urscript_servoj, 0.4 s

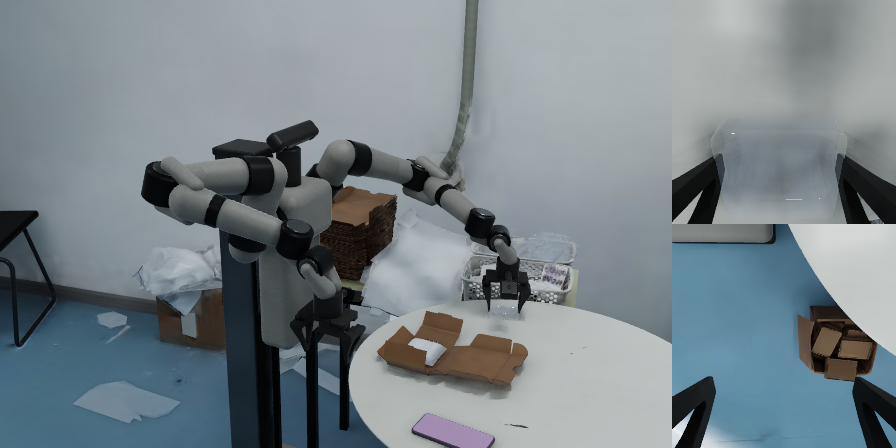R joints -75 106 -74 -133 4 16 -74, 318 -328 125, -4 3 -100, 100 1 -4, 89. L joints -53 53 -53 -106 -10 58 -76, 514 242 19, -1 0 -100, -94 -33 1, 70. Torso joints 520. Base. Camera 952 -1453 865, -45 82 -34, 88 48 0
servoj([-1.3176, 1.8484, -1.2854, -2.3256, 0.0767, 0.2763, -1.2943]) # right
rq_move(3) # right
servoj([-0.9211, 0.9272, -0.9303, -1.8491, -0.1822, 1.0064, -1.3351]) # left
rq_move(56) # left
set_torso([0.520])
set_base([0.000, 0.000, 0.0000])

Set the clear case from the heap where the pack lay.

servoj([-0.9155, 0.9272, -0.9303, -1.8491, -0.1822, 1.0062, -1.3332]) # left
rq_move(21) # left
